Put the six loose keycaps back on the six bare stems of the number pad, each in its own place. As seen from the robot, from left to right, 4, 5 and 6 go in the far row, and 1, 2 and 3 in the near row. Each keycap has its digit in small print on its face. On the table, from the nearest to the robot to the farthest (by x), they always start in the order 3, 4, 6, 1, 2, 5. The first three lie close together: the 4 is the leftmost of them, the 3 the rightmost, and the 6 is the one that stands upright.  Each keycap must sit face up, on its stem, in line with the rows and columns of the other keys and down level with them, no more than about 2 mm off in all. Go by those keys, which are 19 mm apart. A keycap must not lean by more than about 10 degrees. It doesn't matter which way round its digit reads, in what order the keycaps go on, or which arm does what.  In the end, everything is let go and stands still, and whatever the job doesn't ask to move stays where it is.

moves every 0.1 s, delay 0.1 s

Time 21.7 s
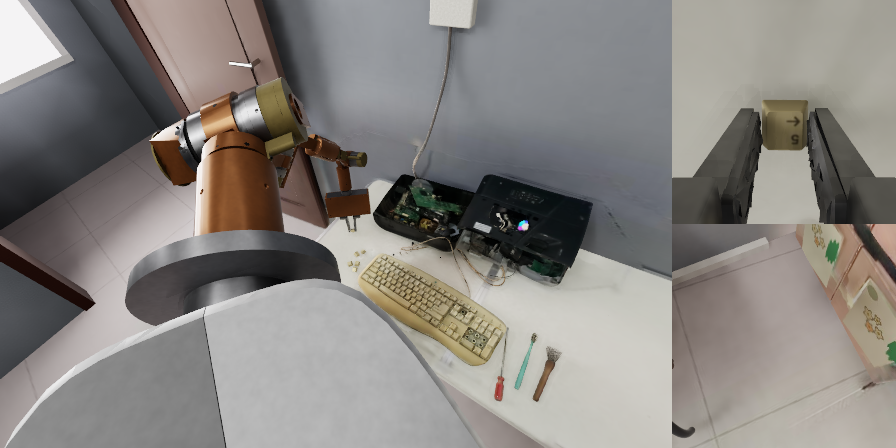C549 R683698198561574526542498409084e564650139 L474737448499596471600501497015e448608415 E565556

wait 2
L499497501
L497494502
L497488503
L498484503
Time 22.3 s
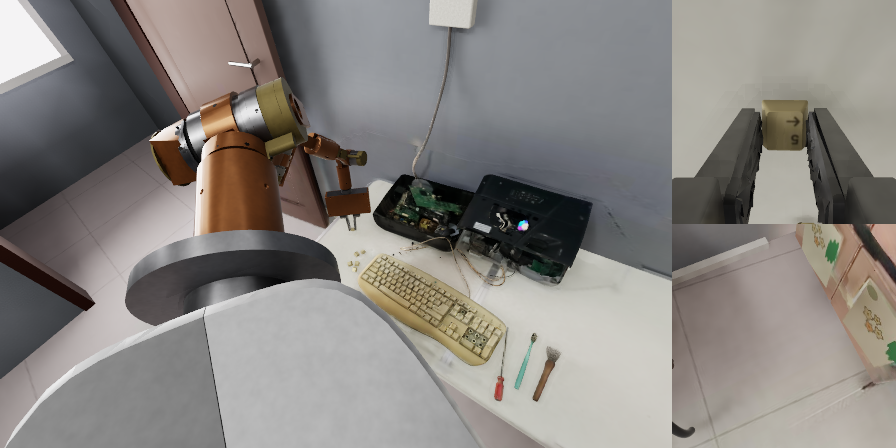C549 R683698198561574526542498409084e564650139 L474735448499596472600501497014e447607416 E565556

L499487504
L499490502
L500495501
hold
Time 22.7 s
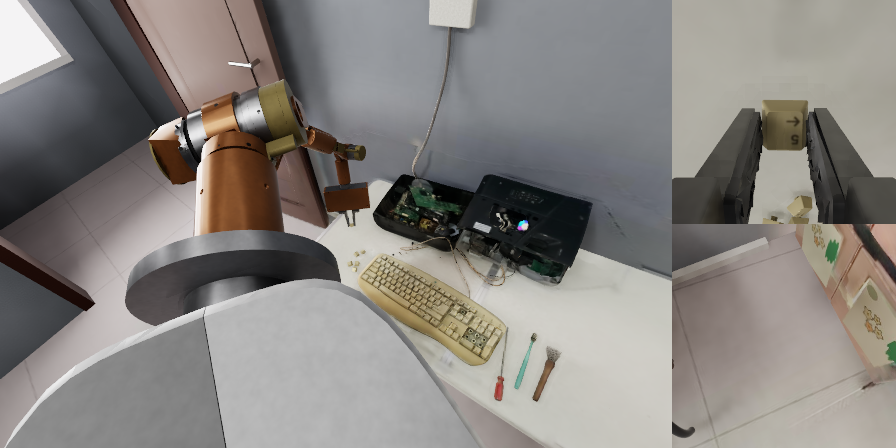C549 R683698198561574526542498409084e564650139 L474730449499596471600501497014e444602418 E565556

hold
hold
L502496496
L505493492
L512488483501502500500
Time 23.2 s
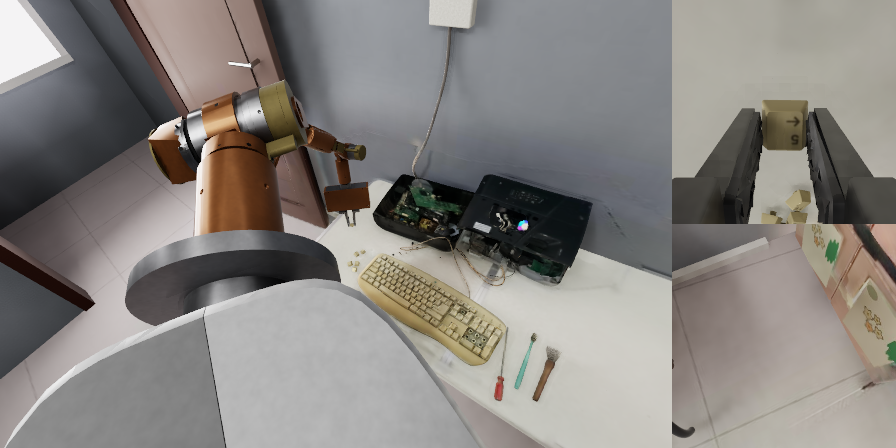C549 R683698198561574526542498409084e564650140 L475729448499596471600501498014e442600419 E565556

L518483476502503499500
L524482465504506498500
L529482457506508498500
L533487451508510497500
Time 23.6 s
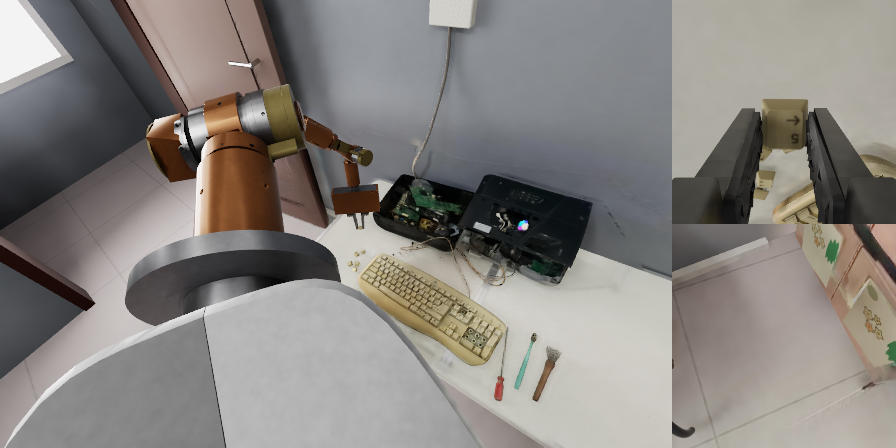C549 R683698198561574526542498409084e564650140 L486722432499597477600499491014e437590423 E565556

L536492449509512496500
L538495449509514495500
L539498449510515495500
L539499448511515495500
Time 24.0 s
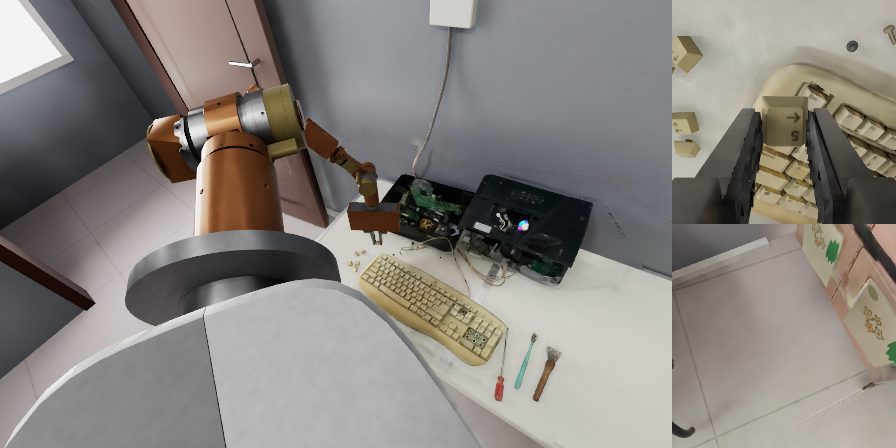C549 R683698198561574526542498409084e564650139 L499720413501600490597496474014e439588424 E565556

L539499447511515495500
L539499447511515495500
L540499446510515495500
L540499446509513495500
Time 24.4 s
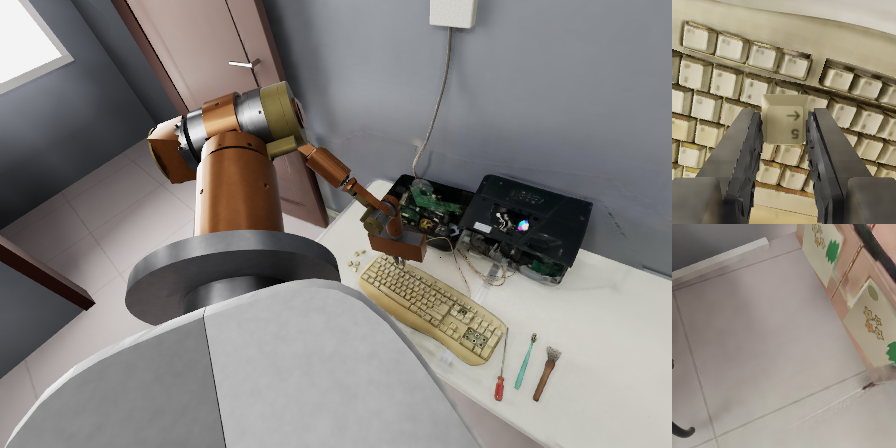C549 R683698198561574526542498409084e564650139 L515719390508600506588496453014e445603417 E565556

L540498446509512495500
L539498445508511496500
L540499446506509497500
L539499447504506497500
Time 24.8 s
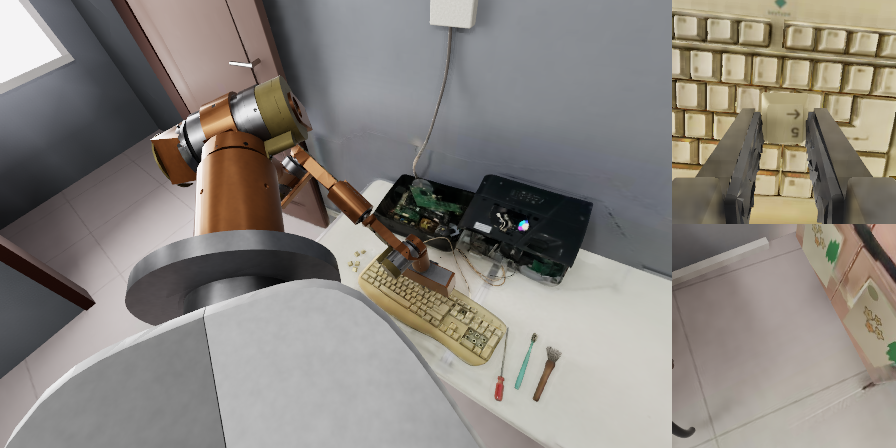C549 R683698198561574526542498409084e564650139 L534719364517597517577498436014e460622403 E565556

L537498449502503498500
L533500455
L530502459
L524505466
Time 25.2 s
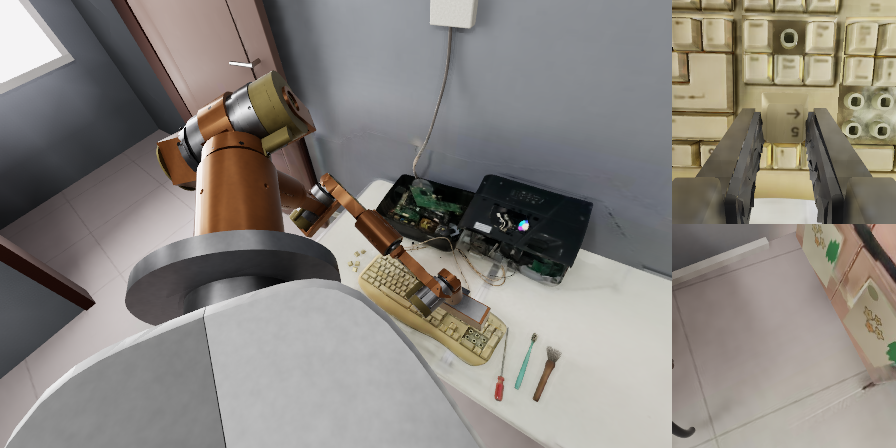C549 R683698198561574526542498409084e564650139 L546719346519597518575498434014e473632391 E565556

L521506471
L516508479
L512510484
L507508491
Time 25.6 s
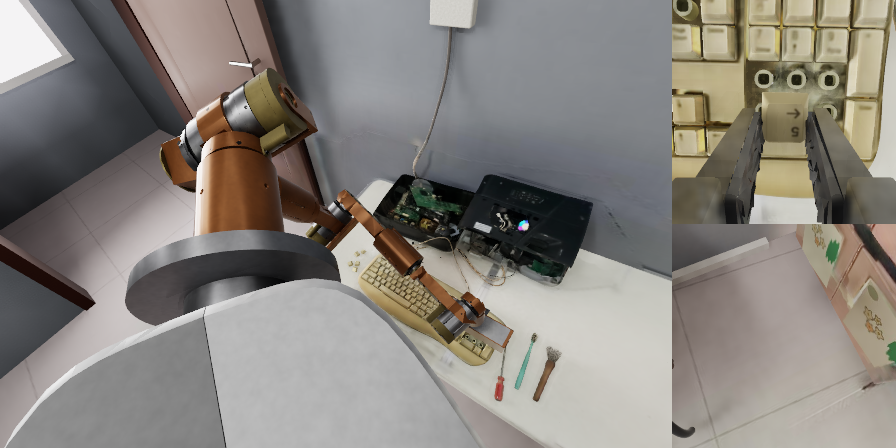C549 R683698198561574526542498409084e564650139 L554722335519597518575498434014e481637381 E565556

L504505495
L502502498
hold
hold
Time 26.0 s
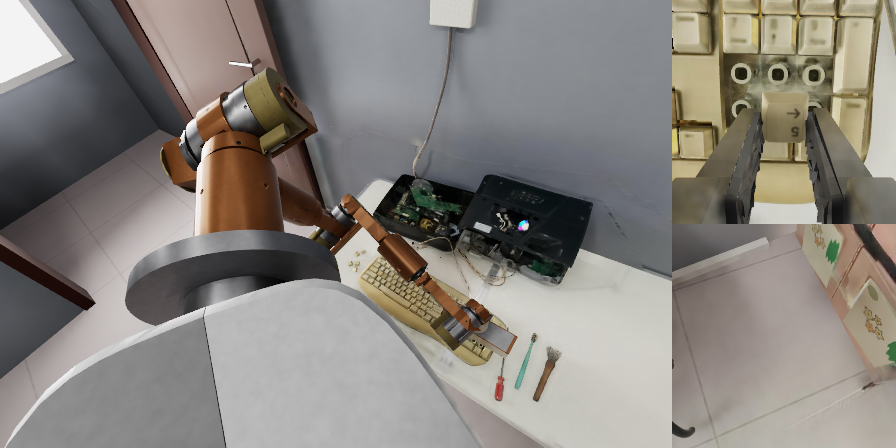C549 R683698198561574526542498409084e564650139 L555724333518597518575498434014e483638378 E565556

hold
L501503504
L502506506
L503507507500501501500
L504508508
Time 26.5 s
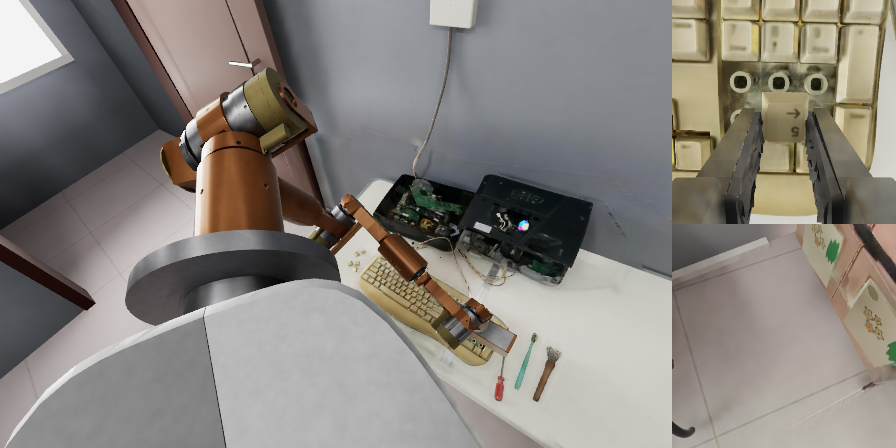C549 R683698198561574526542498409084e564650139 L556726335518597518575498434014e483638379 E565556

L503508506
L501507503
L500505501
L500503500
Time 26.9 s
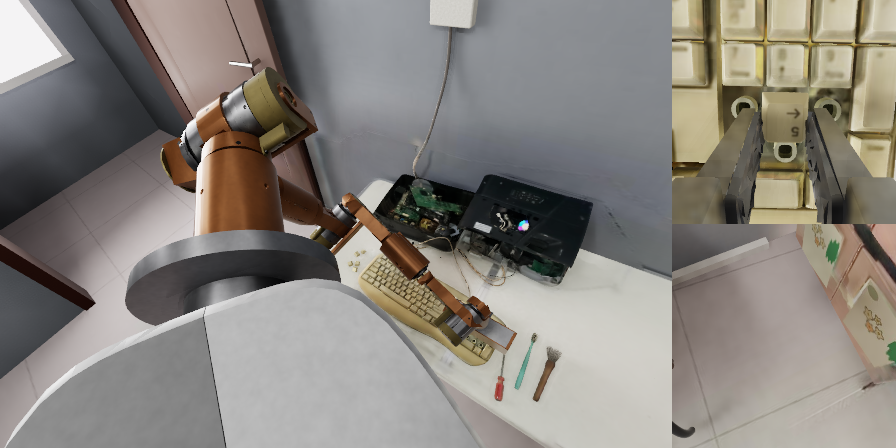C549 R683698198561574526542498409084e564650139 L557729337518597518575499434014e483637379 E565556

hold
hold
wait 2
L500502500
L499504499
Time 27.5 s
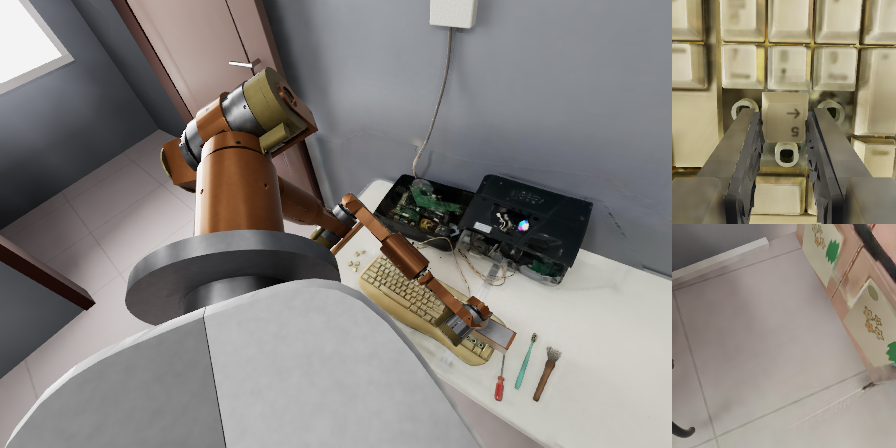C549 R683698198561574526542498409084e564650139 L557730337518597518575499434014e483637379 E565556

L499505499
L500505499500501501500
L500504500
L500503500
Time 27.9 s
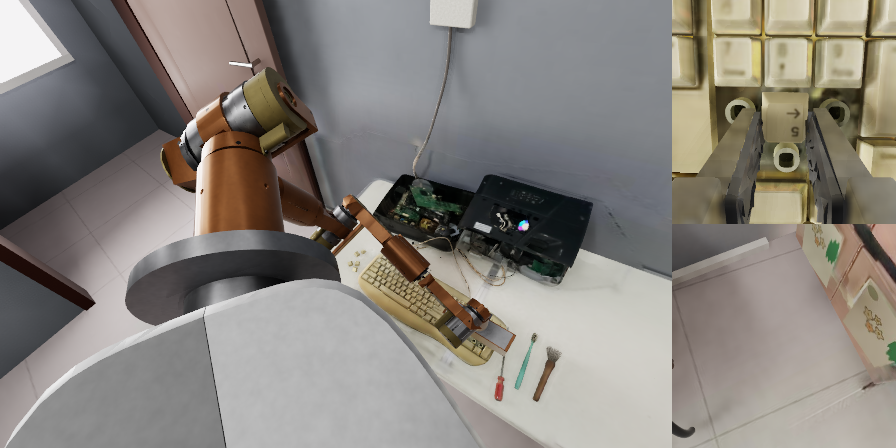C549 R683698198561574526542498409084e564650139 L557732337518597518575499433014e484638378 E565556

L500503500
L500502500499500500500
L500501500
hold
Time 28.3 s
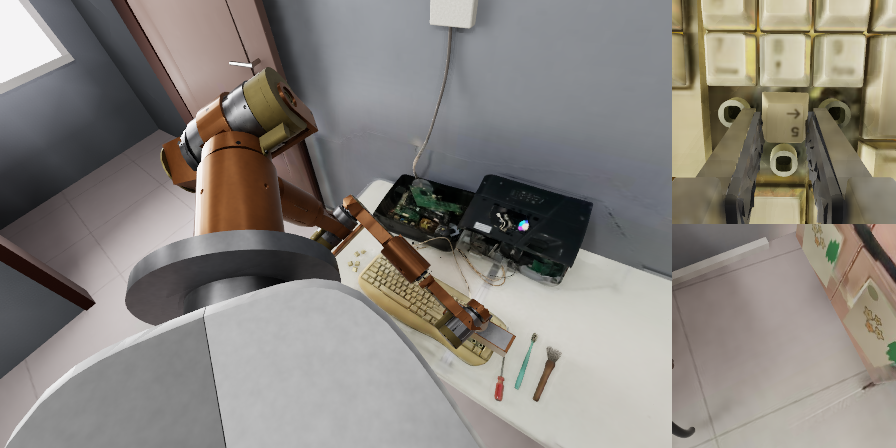C549 R683698198561574526542498409084e564650139 L557733337518597518574499433014e484638378 E565556

hold
hold
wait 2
L501500500500500500508
L501500500500500500508
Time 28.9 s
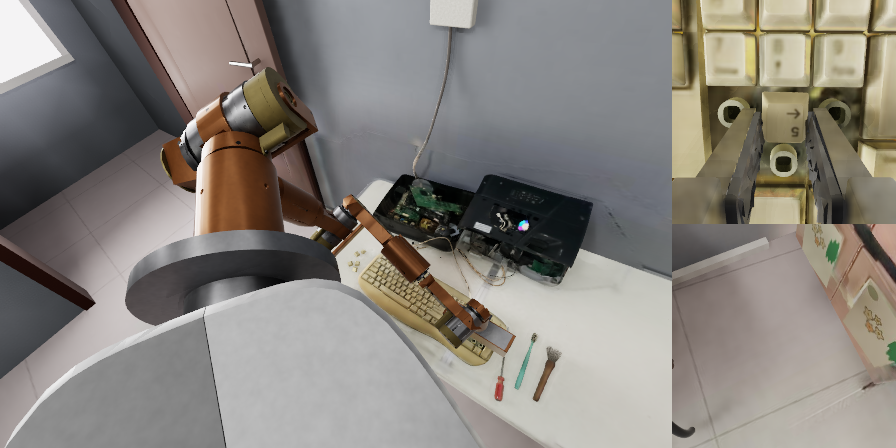C549 R683698198561574526542498409084e564650139 L557733337517597518574499433016e484638378 E565556

hold
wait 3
L500496501
L501493501501500500500
L495489505
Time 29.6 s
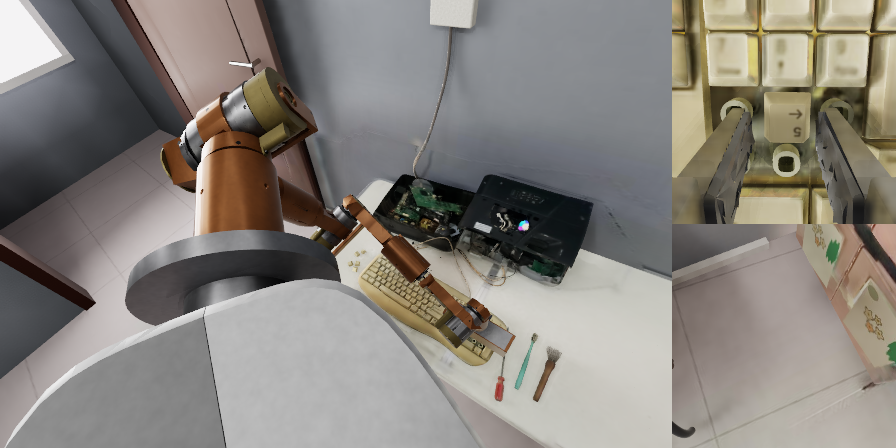C549 R683698198561574526542498409084e564650139 L557732337517597518574499433021e483637379 E565556

L488487508
L478483517501499500500
L466480523502498500500
L456483530503496498500
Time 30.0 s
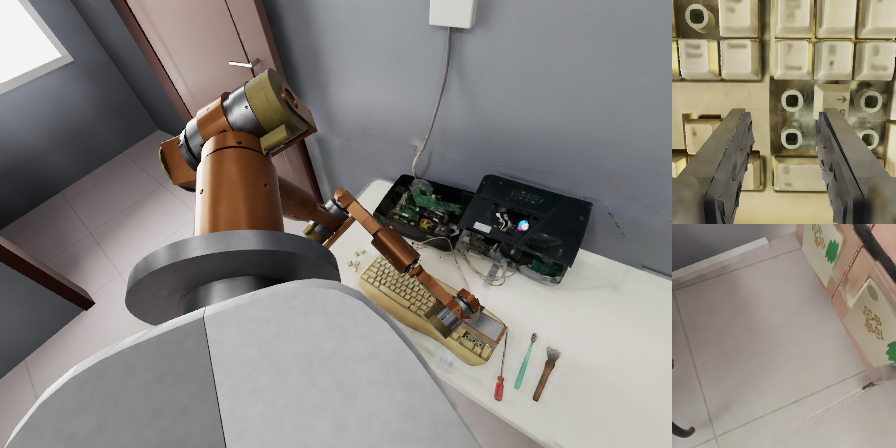C549 R683698198561574526542498409084e564650139 L548724343518596520575500434021e474635385 E565556

L448488535505495497500
L444495537506493498500
L443501538507492497500
L443502538508492496500
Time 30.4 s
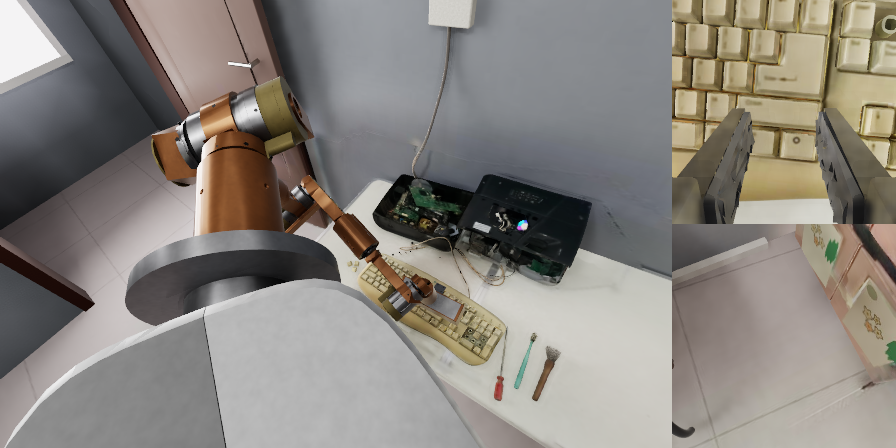C549 R683698198561574526542498409084e564650139 L526721359521593530582500442021e454630394 E565556

L443502537507491497500
L444503536507491497500
L444502536508492496500
L443502536507493497500
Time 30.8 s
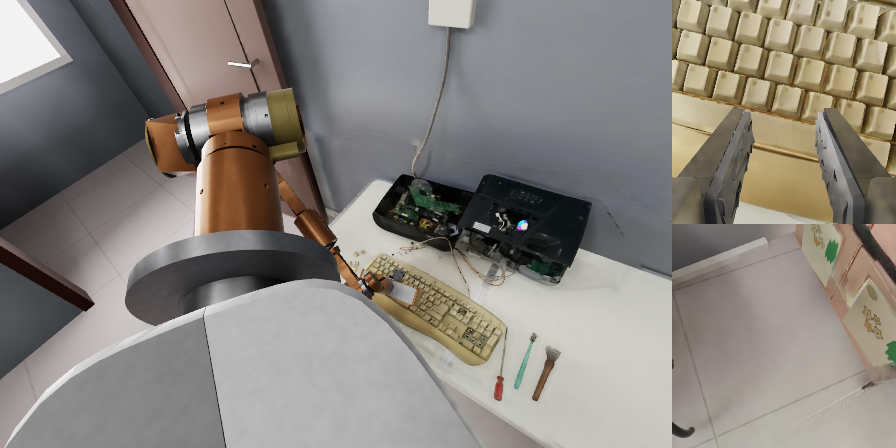C549 R683698198561574526542498409084e564650139 L506721373522589541588500453021e435623397 E565556

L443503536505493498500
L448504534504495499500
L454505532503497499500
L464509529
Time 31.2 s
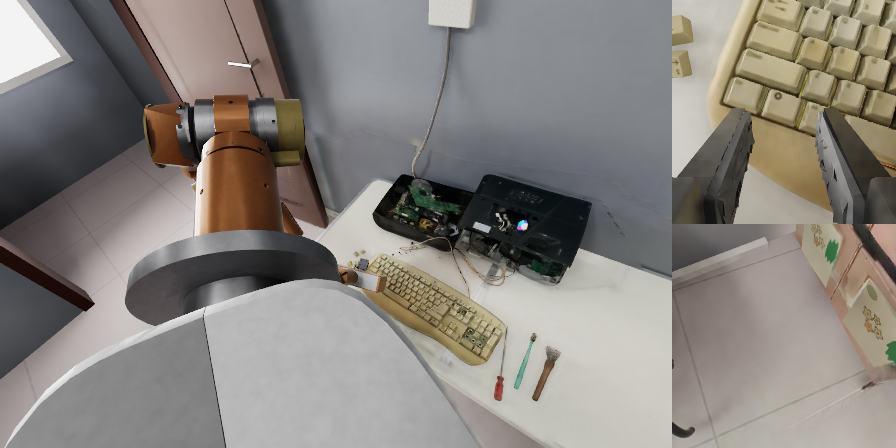C549 R683698198561574526542498409084e564650139 L484723387521585549592499461021e420613400 E565556

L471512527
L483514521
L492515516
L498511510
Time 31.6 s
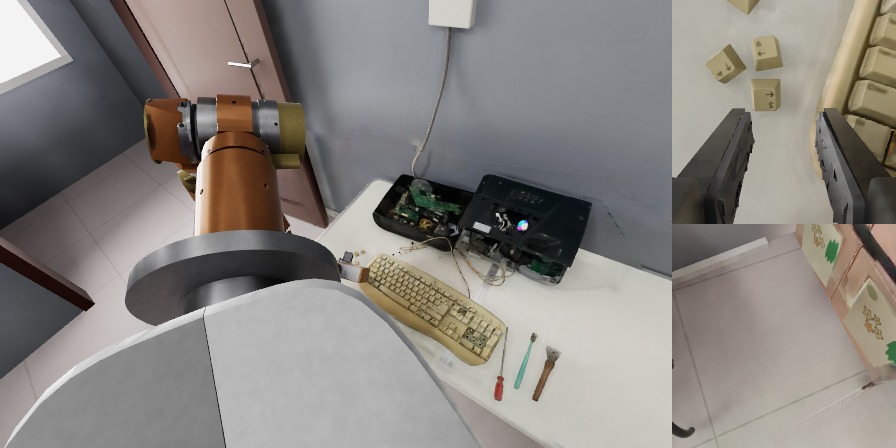C549 R683698198561574526542498409084e564650139 L473728398521584550592500462021e416607403 E565556

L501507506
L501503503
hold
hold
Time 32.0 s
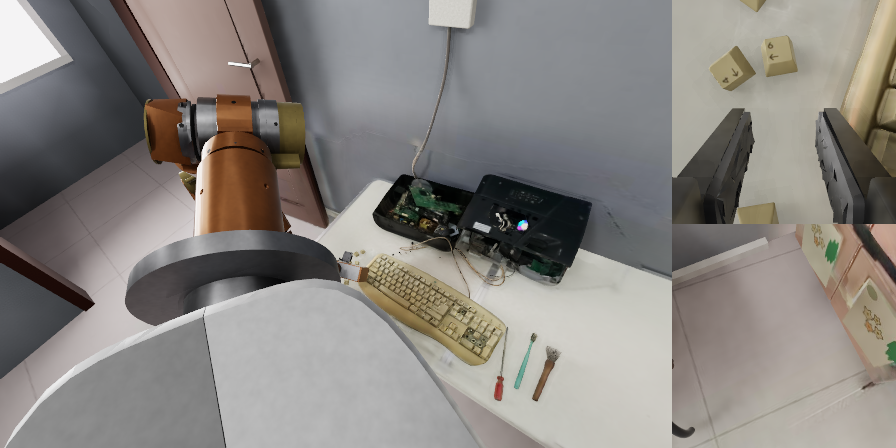C549 R683698198561574526542498409084e564650139 L473731400520584550592500462021e416607403 E565556

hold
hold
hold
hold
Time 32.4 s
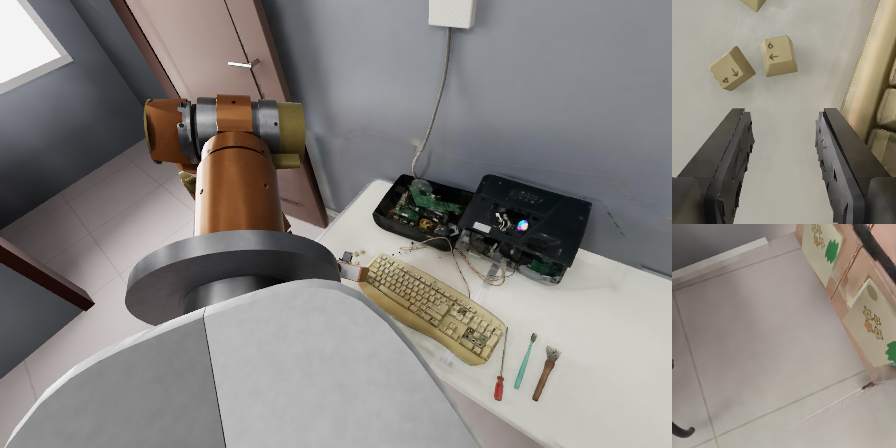C549 R683698198561574526542498409084e564650139 L473731400520584550592500462021e416607403 E565556

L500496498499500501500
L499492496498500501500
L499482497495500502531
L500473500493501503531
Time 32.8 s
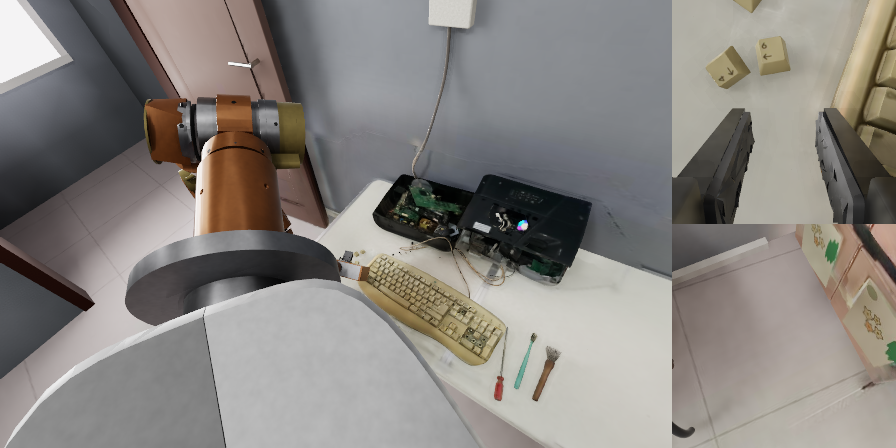C549 R683698198561574526542498409084e564650140 L473728399520586547592500462032e416604405 E565556

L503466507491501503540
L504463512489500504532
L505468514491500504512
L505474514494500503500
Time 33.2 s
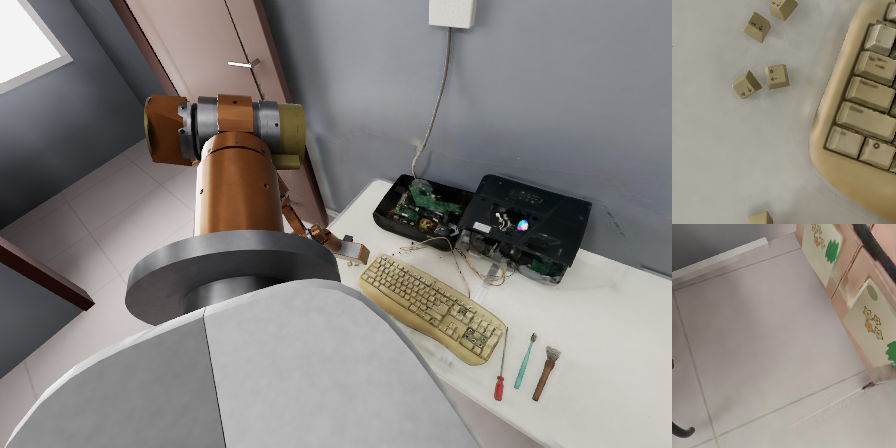C549 R683698198561574526542498409084e564650139 L475713403514593533592500461083e418587416 E565556

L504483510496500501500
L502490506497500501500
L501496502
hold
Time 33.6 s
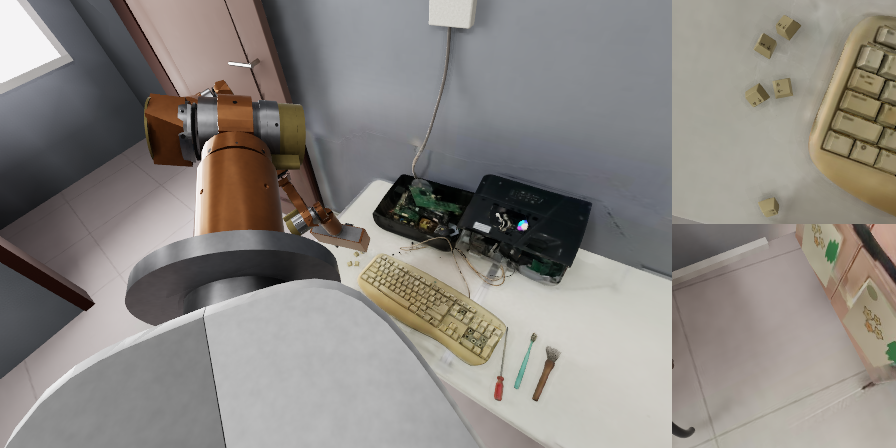C549 R683698198561574526542498409084e564650139 L475708406512595529592500462083e420578421 E565556

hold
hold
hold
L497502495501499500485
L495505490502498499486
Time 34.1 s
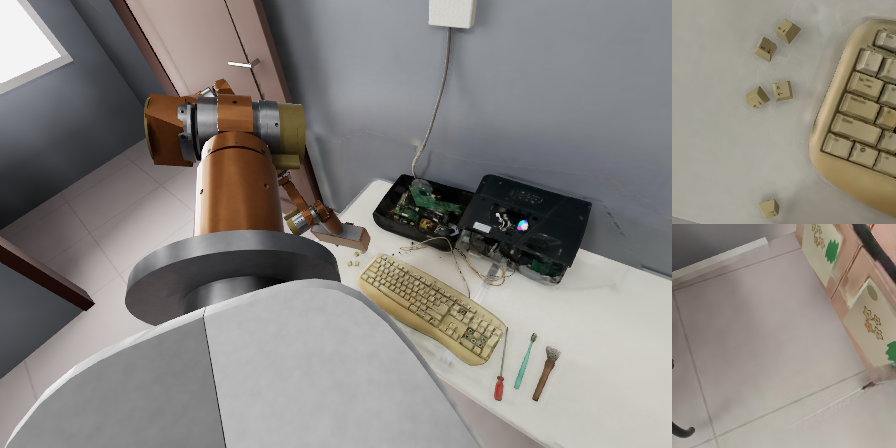C549 R683698198561574526542498409084e564650139 L475708406512595529592500462078e420580420 E565556

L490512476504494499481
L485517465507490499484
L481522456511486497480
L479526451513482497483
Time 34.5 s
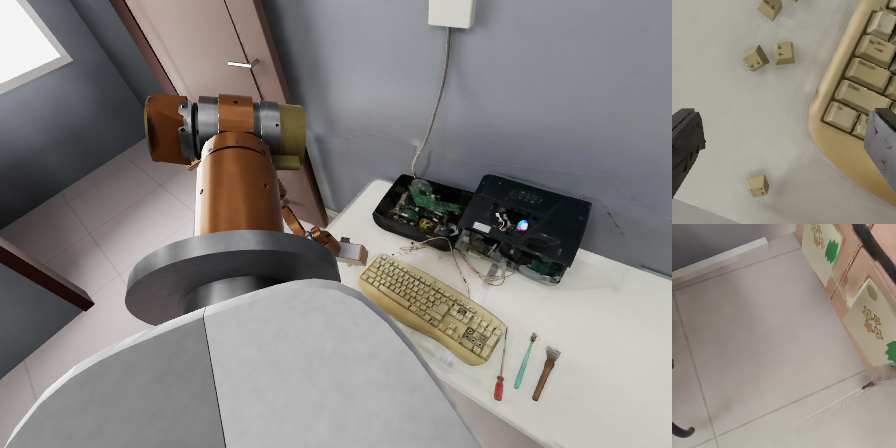C549 R683698198561574526542498409084e564650139 L471713395511591539596501473050e415594410 E565556

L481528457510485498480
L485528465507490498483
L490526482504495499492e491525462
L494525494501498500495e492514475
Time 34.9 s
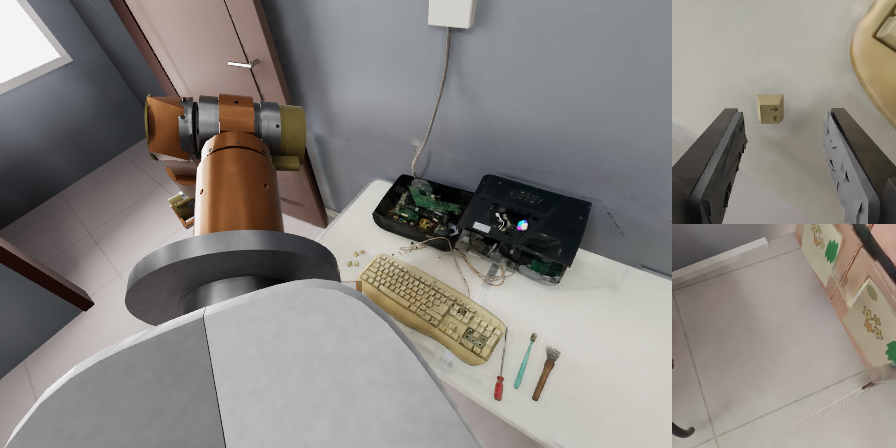C549 R683698198561574526542498409084e564650140 L463725379505585553600500492025e410615389 E565556

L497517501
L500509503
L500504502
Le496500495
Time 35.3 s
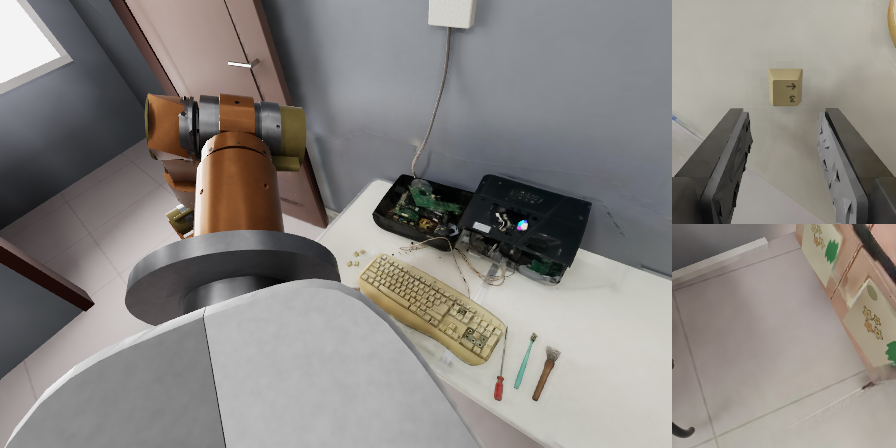C549 R683698198561574526542498409084e564650139 L461732379503584554600501493022e408619383 E565556

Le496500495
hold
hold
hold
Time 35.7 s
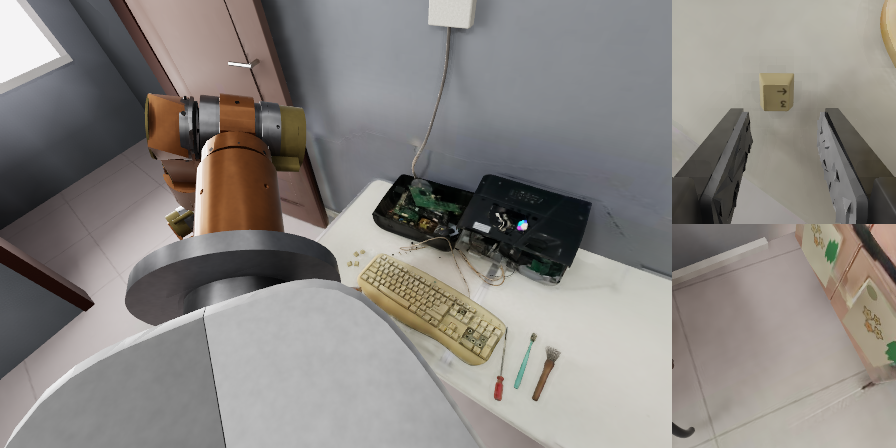C549 R683698198561574526542498409084e564650140 L462732379504584554600500493022e408619383 E565556

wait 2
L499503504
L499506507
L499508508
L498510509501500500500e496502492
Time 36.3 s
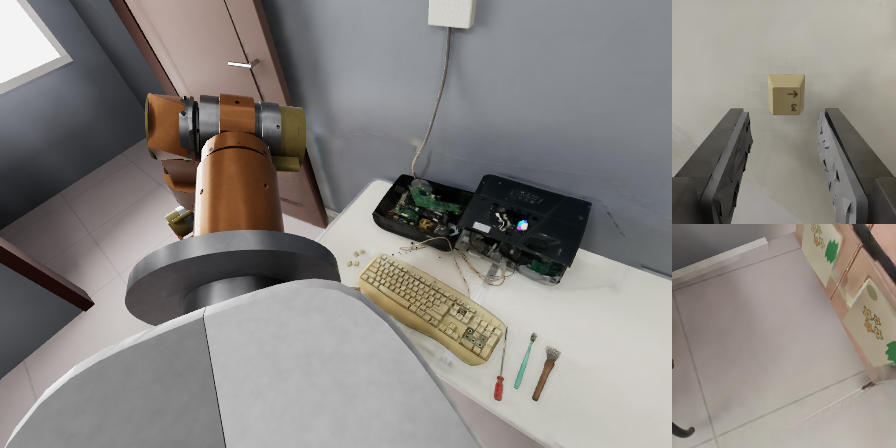C549 R683698198561574526542498409084e564650139 L461734380503584554600501493022e407619382 E565556

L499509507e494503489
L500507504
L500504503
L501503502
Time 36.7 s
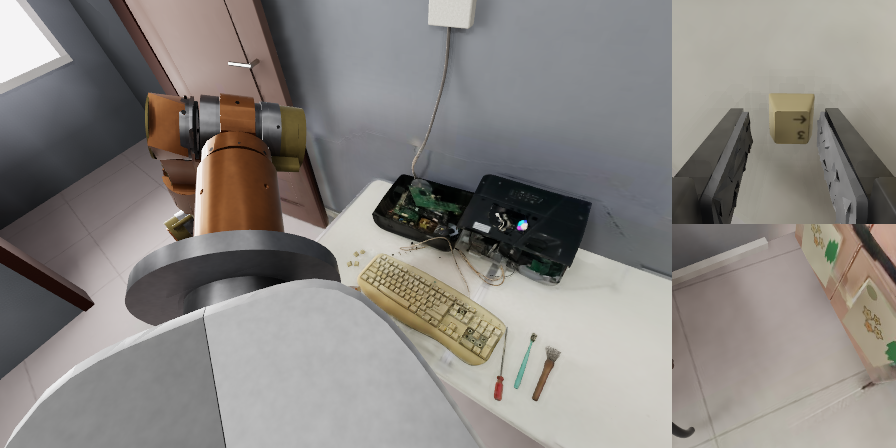C549 R683698198561574526542498409084e564650140 L461737383503584554600500493022e407620380 E565556

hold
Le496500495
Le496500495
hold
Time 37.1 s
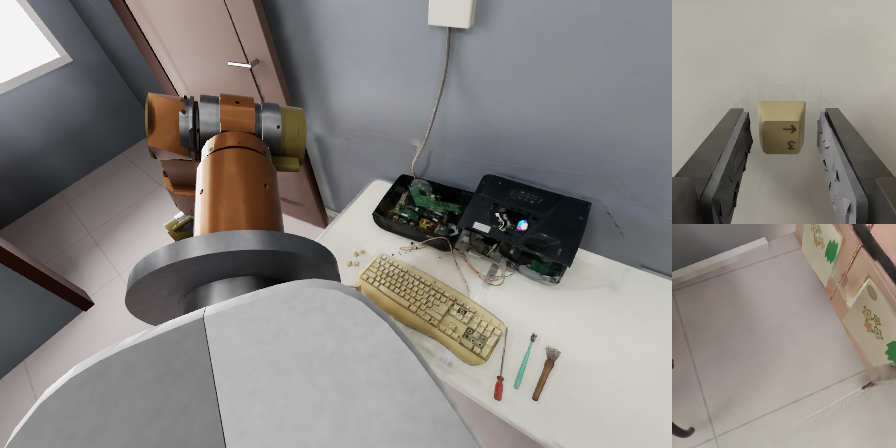C549 R683698198561574526542498409084e564650140 L462738384504584555600500493022e407620380 E565556

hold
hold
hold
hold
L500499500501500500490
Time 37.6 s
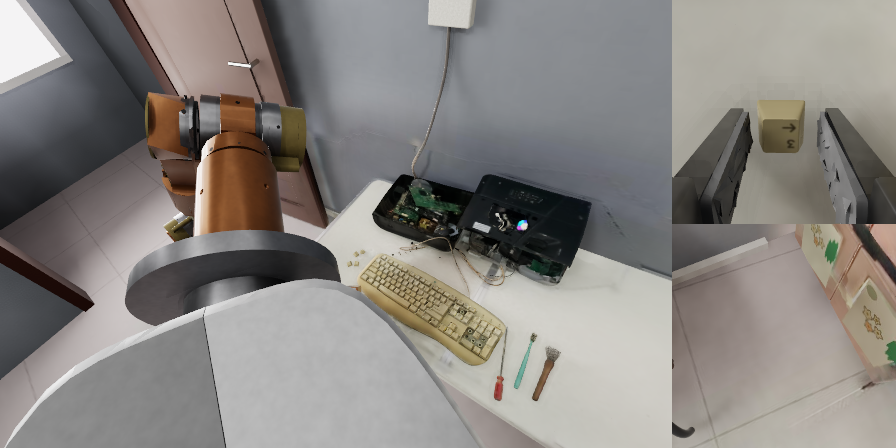C549 R683698198561574526542498409084e564650140 L462738384504584555600500493022e406620379 E565556

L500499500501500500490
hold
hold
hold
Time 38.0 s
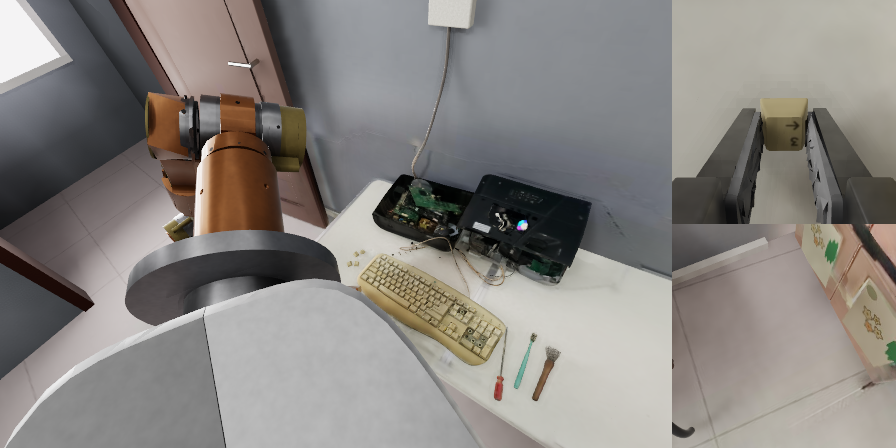C549 R683698198561574526542498409084e564650140 L462738384504584555600500493014e406620379 E565556

hold
L500497500
L501495499
L500490497
L500484495
L499487496
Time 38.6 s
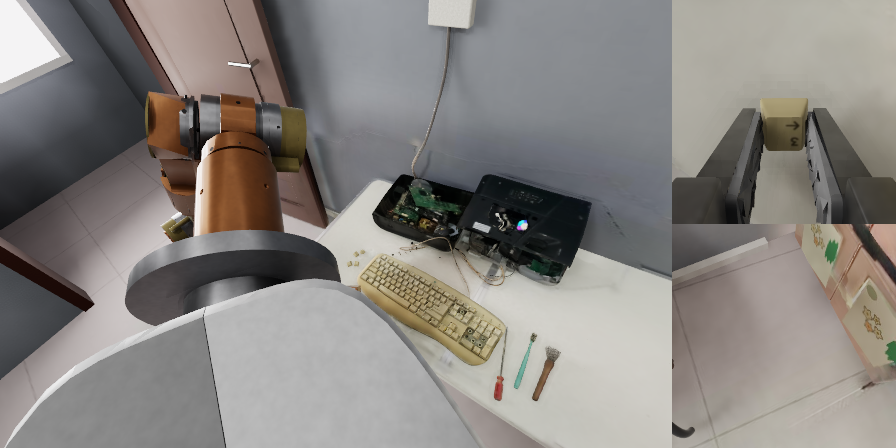C549 R683698198561574526542498409084e564650140 L461733383503583555600500493014e405619379 E565556

L499492498
L500496499
Le496500496
Le496500496
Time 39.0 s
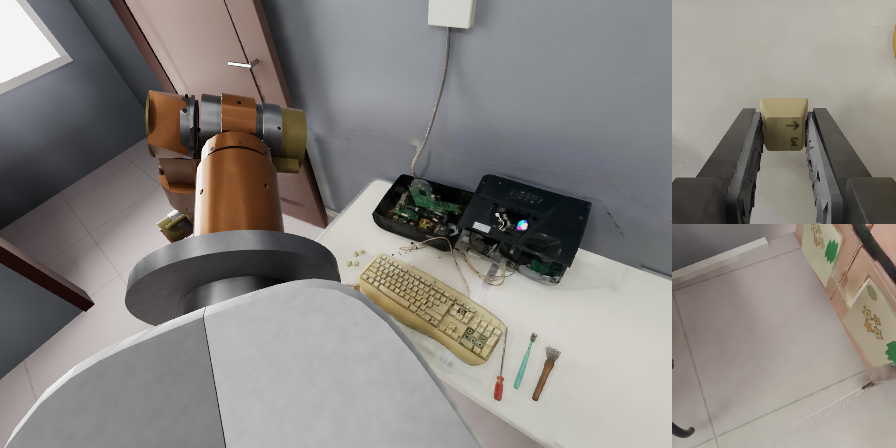C549 R683698198561574526542498409084e564650140 L461731382503583555600500493014e404618379 E565556

hold
hold
hold
L503496499
L507492496
